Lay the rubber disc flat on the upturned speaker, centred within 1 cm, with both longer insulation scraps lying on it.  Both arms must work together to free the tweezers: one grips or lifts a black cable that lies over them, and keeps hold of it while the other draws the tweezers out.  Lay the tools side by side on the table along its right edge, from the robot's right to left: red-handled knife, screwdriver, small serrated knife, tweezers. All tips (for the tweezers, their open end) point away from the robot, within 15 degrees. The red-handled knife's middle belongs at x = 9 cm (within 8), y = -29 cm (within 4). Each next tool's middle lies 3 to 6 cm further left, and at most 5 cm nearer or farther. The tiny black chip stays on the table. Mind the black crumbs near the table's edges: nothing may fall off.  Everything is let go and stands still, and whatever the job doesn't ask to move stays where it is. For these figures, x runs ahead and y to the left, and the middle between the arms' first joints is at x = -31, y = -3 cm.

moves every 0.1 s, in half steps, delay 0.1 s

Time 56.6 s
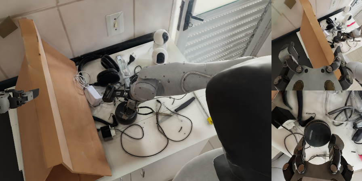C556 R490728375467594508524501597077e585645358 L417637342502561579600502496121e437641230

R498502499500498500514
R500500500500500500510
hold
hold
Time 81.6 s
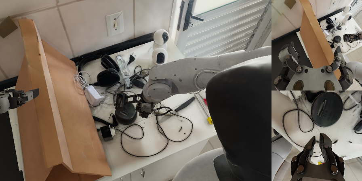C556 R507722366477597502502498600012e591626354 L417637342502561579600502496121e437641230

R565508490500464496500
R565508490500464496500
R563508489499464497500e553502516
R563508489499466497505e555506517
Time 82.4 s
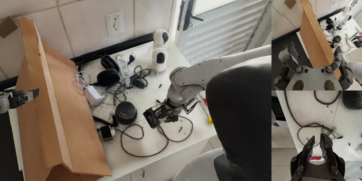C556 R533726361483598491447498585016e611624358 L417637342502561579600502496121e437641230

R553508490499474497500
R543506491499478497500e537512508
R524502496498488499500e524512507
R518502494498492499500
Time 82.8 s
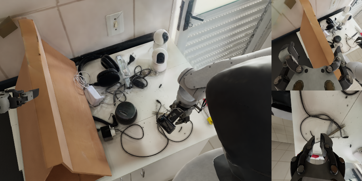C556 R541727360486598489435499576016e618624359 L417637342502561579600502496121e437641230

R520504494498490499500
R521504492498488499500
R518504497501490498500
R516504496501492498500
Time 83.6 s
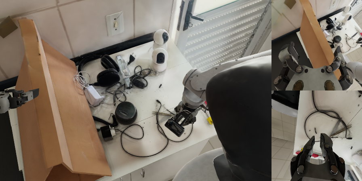C556 R547728359488599488426500568016e622625359 L417637342502561579600502496121e437641230

R508502498
hold
hold
hold
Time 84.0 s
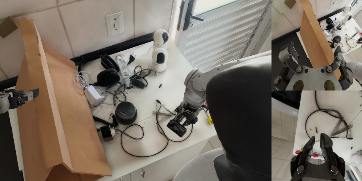C556 R548728358488598487425499566016e623626360 L417637342502561579600502496121e437641230

R501532498498506499500
R500562496500512500500
R503554495499510497500
R504532493
R500522500
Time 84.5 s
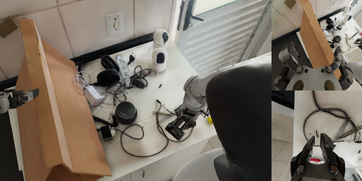C556 R548736358488599488429500570016e621630361 L417637342502561579600502496121e437641230

R499518502
R500514500
R499508502500500500484e504512505
R499504502500500500484
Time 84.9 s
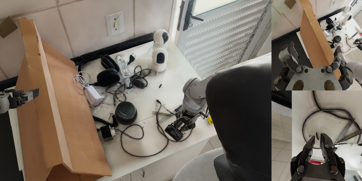C556 R548739358488599488429500570012e621632362 L417637342502561579600502496121e437641230

R497500501500500500492
hold
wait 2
R500454500
R500410500
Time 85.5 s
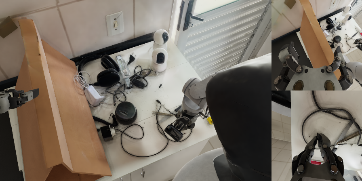C556 R548738358489599487429501570004e621632362 L417637342502561579600502496121e437641230

R494428506
R497474505e515492495
Re508506502
hold
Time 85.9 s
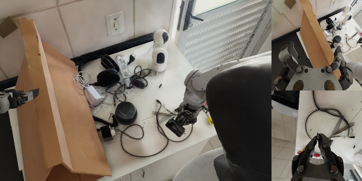C556 R548728358488599488429500570004e624627360 L417637342502561579600502496121e437641230

hold
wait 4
R472494511501512503497
R444490520500524504497
R432488527501524503497
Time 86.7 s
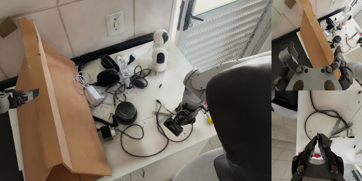C556 R545727359486598488433500575004e622627360 L417637342502561579600502496121e437641230

R433488525499524502497
R431486526501526503497
R432488527501524503497
R432490524501524503497e453520504
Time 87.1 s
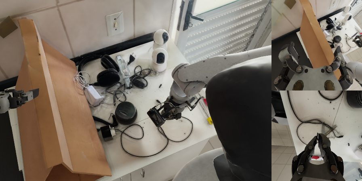C556 R532725364482598490448500586004e612627360 L417637342502561579600502496121e437641230

R429490525501526503497e453524504
R431490521498524503497
R430492523499526502497
R429494525501528503497
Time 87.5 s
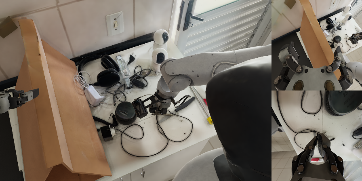C556 R518722369479598493465500594004e603631360 L417637342502561579600502496121e437641230

R431496521501524503497
R433496522501524503497
R433498522501524503497
R440500518499522502497e455536494
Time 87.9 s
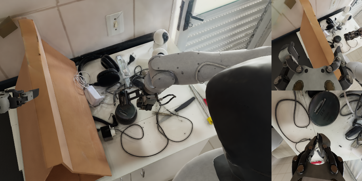C556 R505721374476597497483499599004e593634359 L417637342502561579600502496121e437641230

R458500512499514502497e467530496
R465508507498510503497
R471512508499510502497
R475516506500510500497
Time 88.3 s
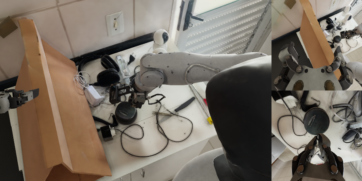C556 R497722376475597499494500600004e586639357 L417637342502561579600502496121e437641230

R480512506500508500497
R484510504
R488508504500504500497
R489508503500506500497
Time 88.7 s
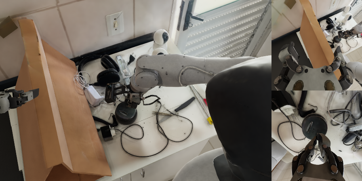C556 R493724377474597500498500600004e582642356 L417637342502561579600502496121e437641230

R488508504
R488508504500504500497
R491506504
R495504501500502500514
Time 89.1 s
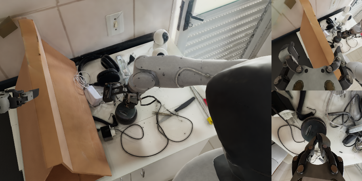C556 R491725378474597500501500600004e580644355 L417637342502561579600502496121e437641230

R497502501500502500510
R500500500500502500507
hold
hold
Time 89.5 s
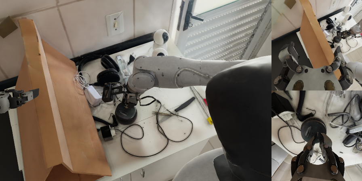C556 R491726378474597500502500600013e580644355 L417637342502561579600502496121e437641230

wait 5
R514486499 L530504504498496499492
R528472500499502502500 L558508509494494499492
R534460502 L578508510493496500494
R522472502499502502500 L550504507
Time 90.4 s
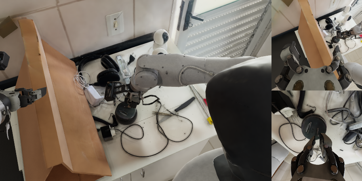C556 R495722378474597500503501600013e584641357 L424639344500563578600500500114e437641230

R535490500496504502500 L550504507497498501492
R555504498493504503500 L560506508496492500492
R569506502493506503500 L578508510493494500495
R547504503e554502519 L551504505
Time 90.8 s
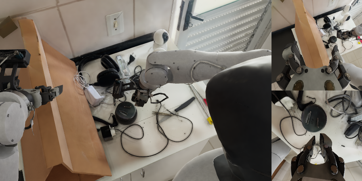C556 R503721378472596498506504600013e593638360 L436640345497566575600499505106e438639230

R546504502496504502500e554506519 L548506506496498502492
R553504494495504504500 L559512510494492499492
R568506499495506504500 L575516511493494500494
R546502502 L548512506
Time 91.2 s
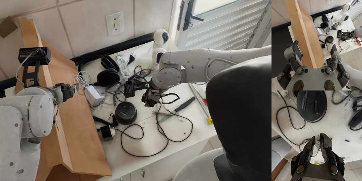C556 R513722377470595496509507599013e604638363 L447642347494568573600498509098e439633231

R546504502496504502505 L548516506495498501492e512464503
R555504498495504504505 L558522509494492499492e518452509
R569508502495506501500 L570526507491492499495
R545504504e551514505 L545516504495498501500
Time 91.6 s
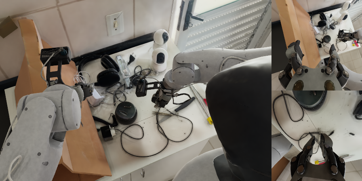C556 R523723377468595494512510599017e616637364 L458645349492571570599498514090e442625233

R543502503496504502500e552518503 L544522505495498501491
R551504496494504506500 L554530507494492499491
R567508498495506504500 L569540506491494499494
R545504499 L544526505495498501500
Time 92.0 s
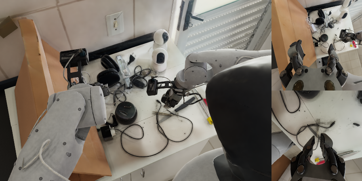C556 R533724377466594493514513598017e627639364 L469650350490574567598497518082e444618236

R544504501496504502500 L540530503495496501492
R554504500495504504500 L550538507494492499492
R569506502495506504500 L562550505491494499495
R544504501496504502500e551520489 L540532503493498500500
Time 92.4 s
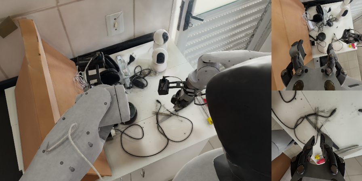C556 R544725377464593491517516597017e637641363 L478656351487576564597497523074e447612242

R518500501e524516496 L538536502493498500492e522468525
R502500497 L544546505494494499492e529462534
L550558502493494500495
L532540501495496501500
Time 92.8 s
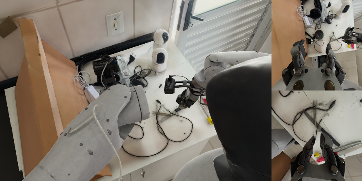C556 R548725377463592490518517597017e642643361 L488665353485579560596497528067e452605249

L532542501493498500493e525474532
L537552504494494499493e532470543
L541564502493492500495
L529544499493496500500
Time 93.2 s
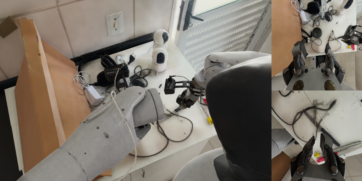C556 R548725377463593490518517597017e642643361 L494673353483581557595497532060e456601257

L531544500494498499493e532478536
L536552503494496499493e544472543
L535564500492494502500
L523546500495496501500
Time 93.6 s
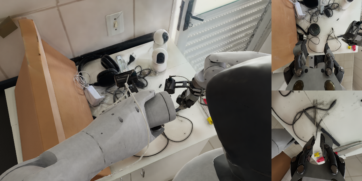C556 R548725377463593490518517597017e642643361 L501683354482583553594498535054e463598266

L526546499496496500493e548480536
L533554504495494497493e567472543
L531562503495492501500
L520538502496496502500
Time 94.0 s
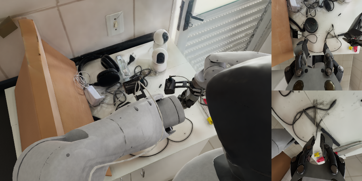C556 R548725377463593490518517597017e642643361 L507693354481585549592497539047e472595275

L526544499493498500493e563488536
L535552505494494499493e579488543
L532560505493492503500
L521540504
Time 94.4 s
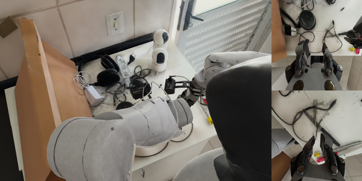C556 R548725377463593490518517597017e642643361 L514704355479587545590499544040e485594285

L527542502496496500493
L535552505497494498493e557514544
L539562501494496499500e564520548
L521542501
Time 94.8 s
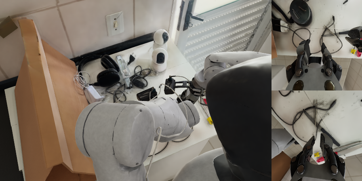C556 R548725377463593490518517597017e642643361 L520714355479589541589500546034e493597294

L520536502496496500493
L521534504497496498493
L520532502498496499500
L516526500
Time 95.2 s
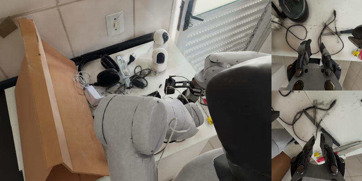C556 R548725377463593490518517597017e642643361 L523720356478589539587500549027e499600299

L515520502498498499500
L513516501
L511514502498500499500
L509514501
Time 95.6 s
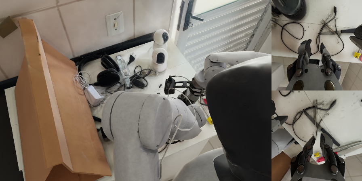C556 R548725377463593490518517597017e642643361 L526723356478590538587500550027e501603302

L509512501498498499500e491516515
L507512500e491516515
L510512499
L504506500
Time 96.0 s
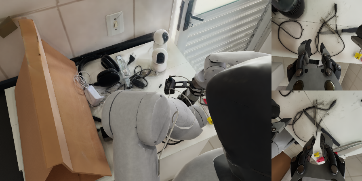C556 R548725377463593490518517597017e642643361 L527726356478590537586500550027e501605304

hold
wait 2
L503530502500502500500
L503554502500506500500
L499560497497506501500
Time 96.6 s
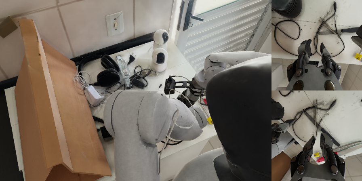C556 R548725377463593490518517597017e642643361 L528729356479590538587500549027e501608306

L497542498e485538528
L498528499e477534523
L502524497
L503516499
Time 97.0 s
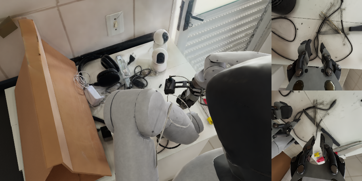C556 R548725377463593490518517597017e642643361 L528737356479590538588500548027e500614312

L500510500
L499506502499500502483e481516507
L498506499499500502483e476518509
L503506499499500497479
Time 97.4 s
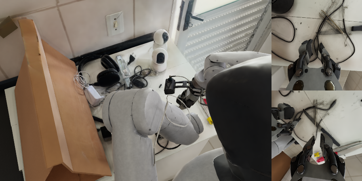C556 R548725377463593490518517597017e642643361 L527739356478590538588501548017e499617313

L502504497499500497487
L501504494
L501504494
L500504496
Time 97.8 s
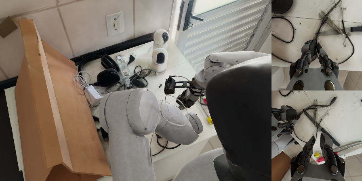C556 R548725377463593490518517597017e642643361 L528739357479590538588500548004e497618314

L500502496
L497494501507500500497
L494484506516500500497
L489476510520500502497
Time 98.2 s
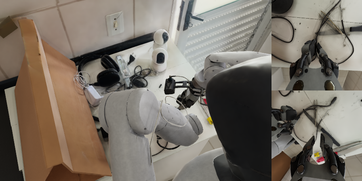C556 R548725377463593490518517597017e642643361 L528738357480589541588498548003e497618313

L489472514522500502500
L492482509513500501500
L495494501e490502501
L496496502e490504501
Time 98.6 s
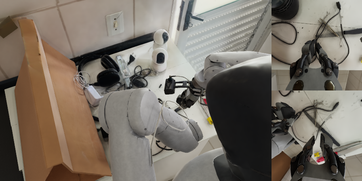C556 R548725377463593490518517597017e642643361 L526735358479584550588494547002e497616312

hold
hold
hold
hold
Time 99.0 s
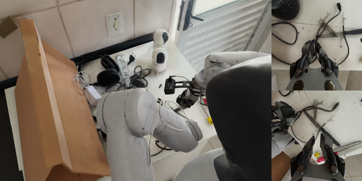C556 R548725377463593490518517597017e642643362 L526735358479584550588494547002e496617313

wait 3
R473514498500504500500
R445526495500506500500
R442526491500504500500
R452540490
R457554493
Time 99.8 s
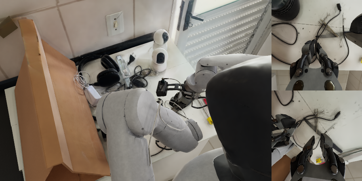C556 R539729376463592492522517596017e635645364 L526735359479584551588494547002e496617312

R474540493
R489526495e487524506
R491520499e492522505
R495514497497502501483
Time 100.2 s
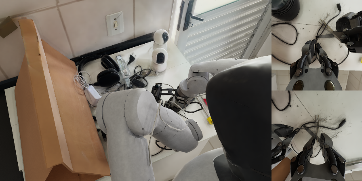C556 R534737375463593492522517596017e629648366 L526735359479584551588494547002e496617312

R496504500500502500483
R496500502500502500493
hold
hold
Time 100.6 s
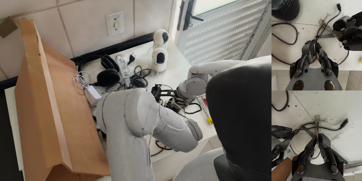C556 R534738375463593492523517596005e630650366 L526735359479584551588494547002e496617312

hold
R511494497
R525490494
R539488493
R544490494
R530494497
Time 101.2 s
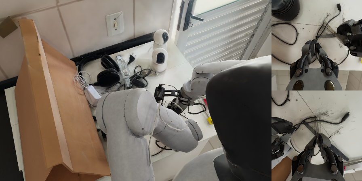C556 R540736374463593492523518596005e635648365 L526735359479584551588494547002e496617312

R523466497
R524436496
R512448500
R502480504e514504497
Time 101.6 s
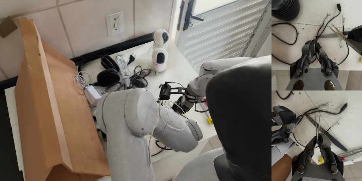C556 R544729373463593492523518596005e639646363 L526735359479584551588494547002e496617312

Re507510500
hold
hold
hold
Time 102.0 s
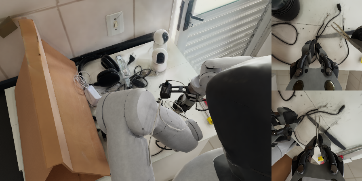C556 R544728373463593492522517596005e641646363 L526735359479584551588494547002e496617312

R504500512501514498496
R506500525501530498496
R505498531499534497496
R505498531499534497496
R504498533501536498496
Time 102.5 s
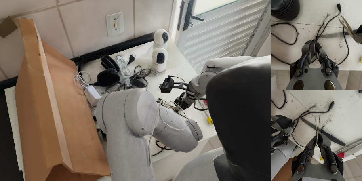C556 R545728379464593501545516588005e641647363 L526735359479584551588494547002e496617312

R505498531499534497496
R506500529499534497496
R503500530499536497496e498518503
R502500527499534497496e495520504
